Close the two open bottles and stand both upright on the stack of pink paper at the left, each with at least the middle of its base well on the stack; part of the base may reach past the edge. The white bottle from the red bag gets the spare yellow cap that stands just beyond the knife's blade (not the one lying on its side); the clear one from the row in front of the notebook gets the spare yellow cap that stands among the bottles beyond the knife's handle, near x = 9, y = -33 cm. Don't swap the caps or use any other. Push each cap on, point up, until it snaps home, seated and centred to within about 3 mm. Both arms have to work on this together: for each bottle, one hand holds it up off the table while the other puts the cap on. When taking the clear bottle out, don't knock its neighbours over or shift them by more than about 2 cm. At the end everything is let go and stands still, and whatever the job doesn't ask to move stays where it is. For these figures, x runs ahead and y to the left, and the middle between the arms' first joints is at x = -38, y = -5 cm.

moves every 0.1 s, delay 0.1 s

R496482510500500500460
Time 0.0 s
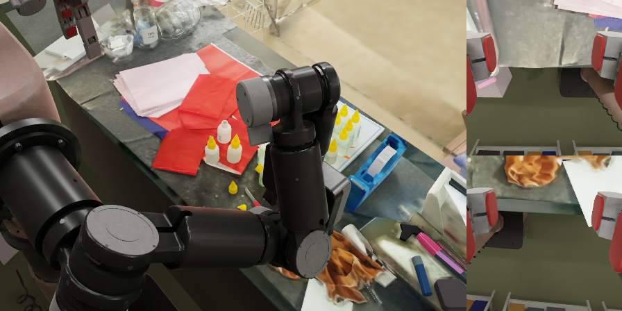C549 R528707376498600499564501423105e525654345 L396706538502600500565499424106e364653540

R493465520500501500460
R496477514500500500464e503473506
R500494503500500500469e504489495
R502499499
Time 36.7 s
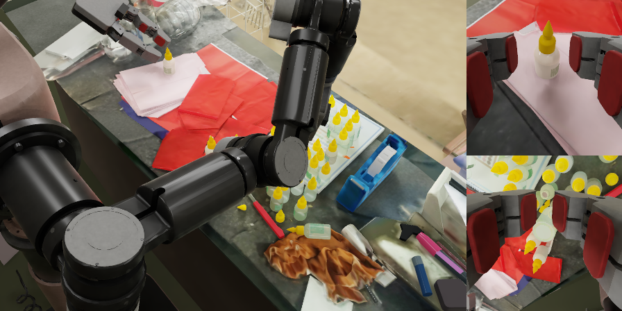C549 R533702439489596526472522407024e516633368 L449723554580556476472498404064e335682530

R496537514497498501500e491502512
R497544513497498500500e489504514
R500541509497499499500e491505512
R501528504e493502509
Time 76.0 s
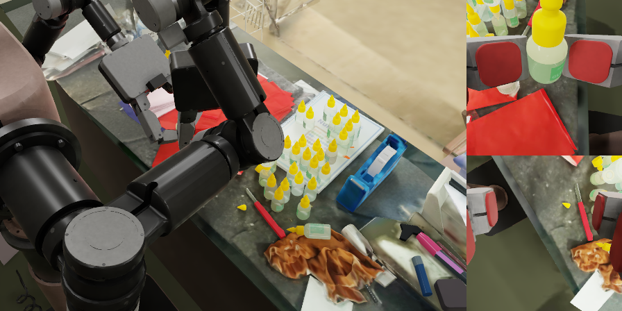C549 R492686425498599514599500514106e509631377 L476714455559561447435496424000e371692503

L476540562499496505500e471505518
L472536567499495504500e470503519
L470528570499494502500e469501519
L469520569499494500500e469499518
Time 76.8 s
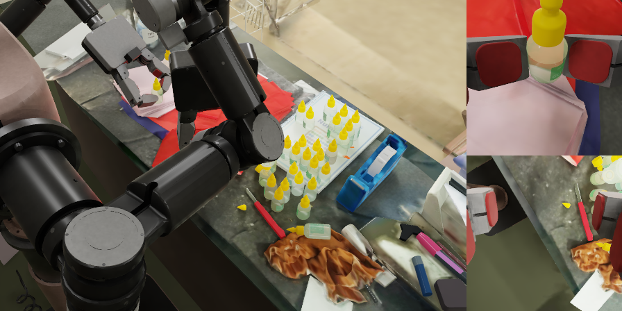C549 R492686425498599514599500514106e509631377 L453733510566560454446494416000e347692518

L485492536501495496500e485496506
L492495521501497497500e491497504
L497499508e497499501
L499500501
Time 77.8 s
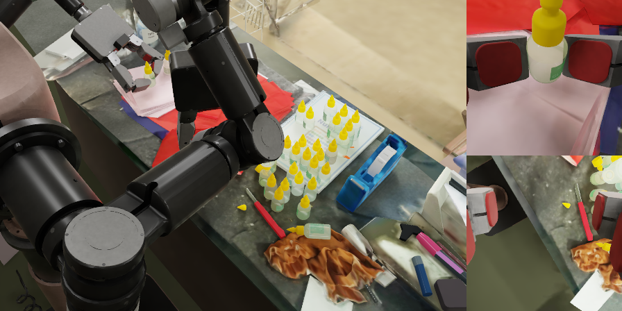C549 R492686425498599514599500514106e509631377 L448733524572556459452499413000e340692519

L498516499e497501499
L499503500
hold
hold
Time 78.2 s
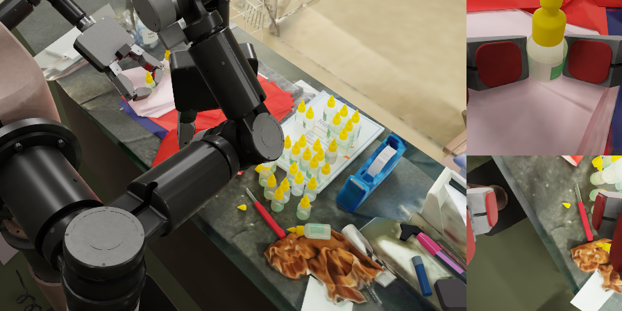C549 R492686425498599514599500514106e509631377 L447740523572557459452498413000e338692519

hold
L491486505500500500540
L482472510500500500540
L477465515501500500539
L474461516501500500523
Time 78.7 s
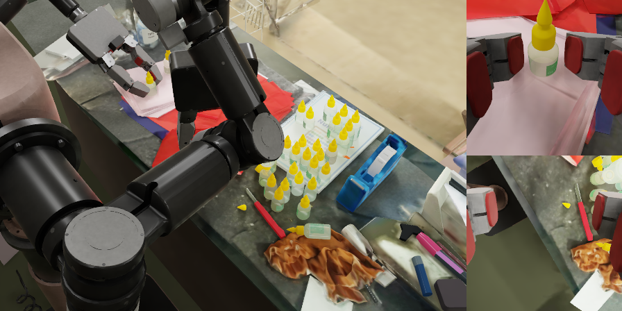C549 R492686425498599514599500514106e509631377 L442732526571557459451498413051e335690522

L478465515500500500506
L482471513
L490484507
L498496502
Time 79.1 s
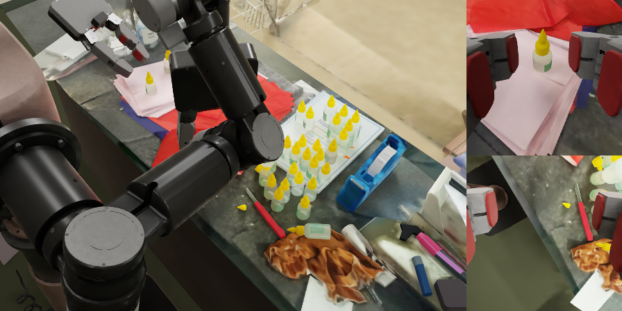C549 R492686425498599514599500514106e509631377 L433718531571557459451498413064e332684528

hold
hold
hold
hold
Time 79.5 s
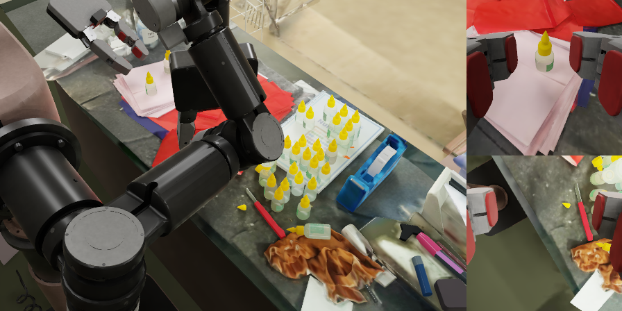C549 R492686425498599514599500514106e509631377 L433717532571557459451499413064e331684528

hold
hold
hold
hold
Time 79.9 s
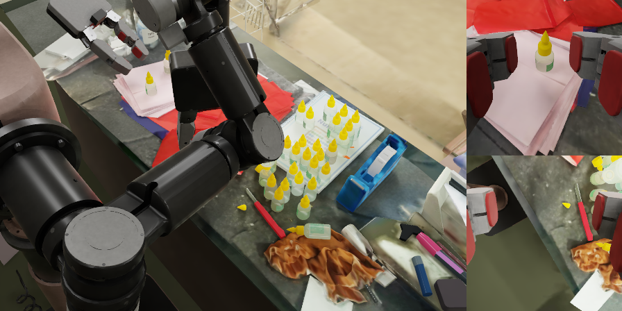C549 R492686425498599514599500514106e509631377 L433717532571557459451499413064e331684528

hold
hold
hold
hold
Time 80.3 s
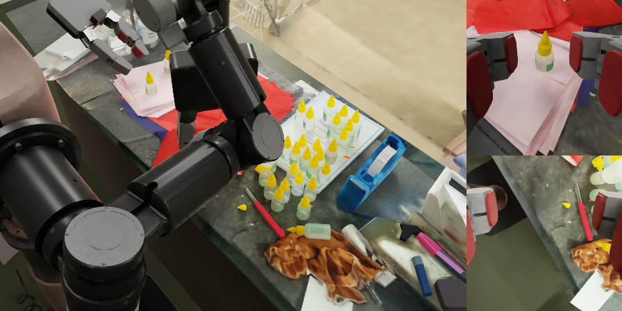C549 R492686425498599514599500514106e509631377 L433717532571557459451499413064e331684528

hold
hold
hold
hold
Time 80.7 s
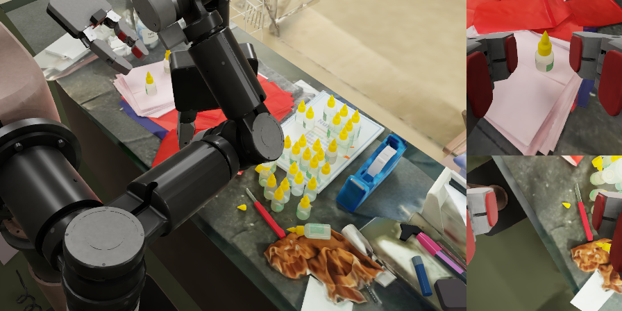C549 R492686425498599514599500514106e509631377 L433717532571557459451499413064e331684528

done
